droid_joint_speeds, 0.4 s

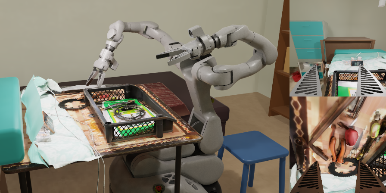R joints 104 -73 -160 -113 -46 62 25, 510 -307 73, 50 17 -85, -28 96 3, 119. L joints 166 -8 -168 -151 -163 36 -15, 303 290 361, 97 1 -25, 1 -100 -1, 119. Camera 879 1625 720, -32 -88 -34, -94 34 0

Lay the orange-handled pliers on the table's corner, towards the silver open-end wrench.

[0.00, 0.00, -0.01, 0.00, -0.01, -0.01, -0.01, 0.03, 0.00, 0.00, 0.00, 0.00, 0.00, 0.00, 0.00, 0.01]
